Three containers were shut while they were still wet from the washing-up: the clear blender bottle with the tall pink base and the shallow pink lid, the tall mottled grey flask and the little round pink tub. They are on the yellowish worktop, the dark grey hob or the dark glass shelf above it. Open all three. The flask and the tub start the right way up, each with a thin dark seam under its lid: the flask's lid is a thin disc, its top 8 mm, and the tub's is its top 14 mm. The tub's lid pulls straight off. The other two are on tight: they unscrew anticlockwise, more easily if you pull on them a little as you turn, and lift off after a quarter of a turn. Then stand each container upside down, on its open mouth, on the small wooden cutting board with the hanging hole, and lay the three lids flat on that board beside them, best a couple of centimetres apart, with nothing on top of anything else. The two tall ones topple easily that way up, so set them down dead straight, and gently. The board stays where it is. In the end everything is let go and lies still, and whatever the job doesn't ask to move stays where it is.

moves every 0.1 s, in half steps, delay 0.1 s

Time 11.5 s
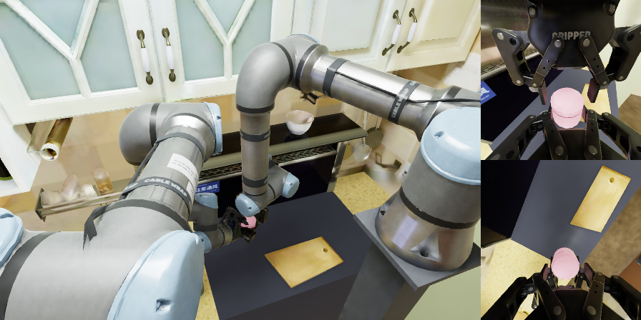C537 R507723446489599494575504434067 L508730449555551566575505434059

R499502502500500500460
R502502501500500500460
R503500499500500500460
R503500499500500500460
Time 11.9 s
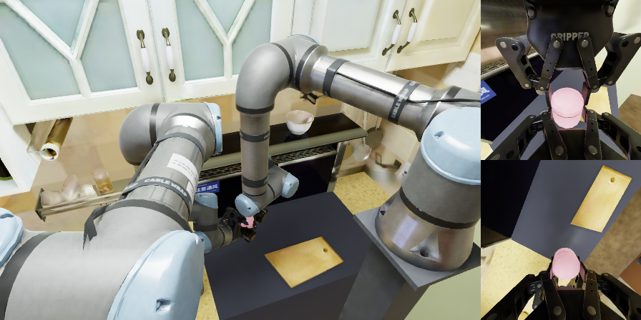C537 R507723447489599494575504434060 L508731449555551566575505434059

R502492501
R504484501
R506468502
R505452504
R505438504
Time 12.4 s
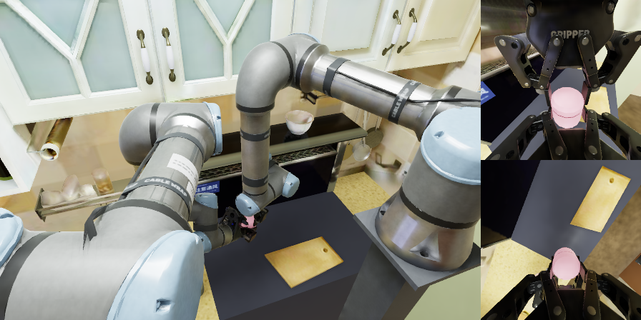C537 R507721447489599494575504434060 L508730449556551566575505433059

R507428504
R507442504
R504456506
R503474505
